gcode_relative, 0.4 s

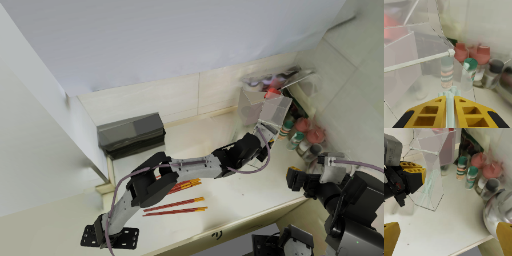R 175 -325 280, 84 0 -54, -1 -100 -1, 94. L 347 -253 183, 65 -73 -21, -74 -67 3, 5. Camera -98 12 875, 56 3 -83, 6 -100 0

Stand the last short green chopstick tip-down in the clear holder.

T2 G91 G1 X-0.9 Y1.0 Z-6.0 A0.0 B0.0 C0.0 S0.0
